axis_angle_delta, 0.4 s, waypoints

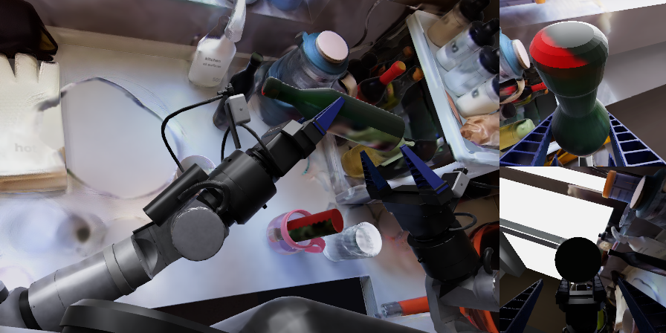R 373 -93 312, 62 75 22, 34 -1 -94, 103. L 407 29 324, 84 -45 30, -34 0 94, 65. Camera 63 243 709, 44 -25 -86, 19 -91 36

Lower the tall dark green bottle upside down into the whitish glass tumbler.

right position: 3.2 3.7 1.4; rotation: -0.60 -0.26 0.76 1.4; gripper: 8.6
left gripper: 2.4
